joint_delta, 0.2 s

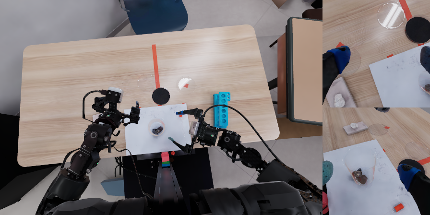R joints -14 51 -36 100 14 25 18, 184 -47 150, 39 87 -29, 91 -41 -1, 91. L joints 3 -42 22 115 -35 12 47, 296 134 161, 66 -26 -71, -36 -93 0, 91. Camera 142 10 752, 19 -2 -98, -10 -99 0

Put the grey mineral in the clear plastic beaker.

R418549540583538423459501 L500500500500500500500501
